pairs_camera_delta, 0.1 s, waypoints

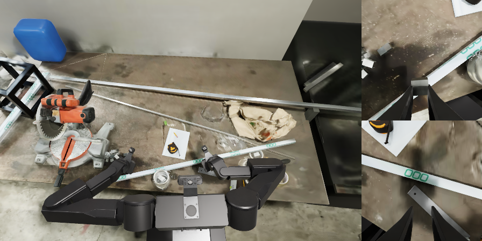R 154 247 1298, -19 13 97, 88 -42 23, 25. L -294 261 1297, 15 14 98, 91 38 -19, 19. Camera 1385, -1 -52 -86

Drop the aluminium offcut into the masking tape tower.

R: position x=+70 y=+39 z=-11 rotation rx=-0.7 ry=+2.9 rz=+5.7 grip=+1 | L: position x=+96 y=+24 z=-22 rotation rx=-0.2 ry=+6.3 rz=+6.9 grip=-19
